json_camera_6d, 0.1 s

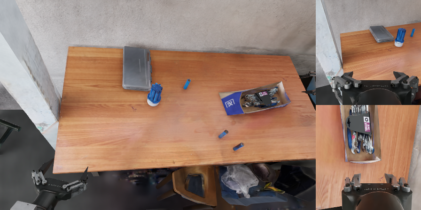R 671 -94 1005, -22 5 97, -14 -99 2, 61. L -258 171 640, 7 -44 89, 97 25 5, 102. Camera 859, 16 -46 -87
{"right": {"position": [0.671, -0.094, 1.005], "rotation": [-0.964, 0.131, -0.230, -0.140, -0.990, 0.024], "gripper": 0.061}, "left": {"position": [-0.258, 0.171, 0.640], "rotation": [0.244, -0.861, -0.447, 0.967, 0.249, 0.047], "gripper": 0.102}}

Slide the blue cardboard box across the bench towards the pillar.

{"right": {"position": [0.673, -0.093, 1.005], "rotation": [-0.965, 0.127, -0.228, -0.137, -0.990, 0.026], "gripper": 0.060}, "left": {"position": [-0.258, 0.171, 0.640], "rotation": [0.244, -0.861, -0.447, 0.967, 0.249, 0.047], "gripper": 0.102}}
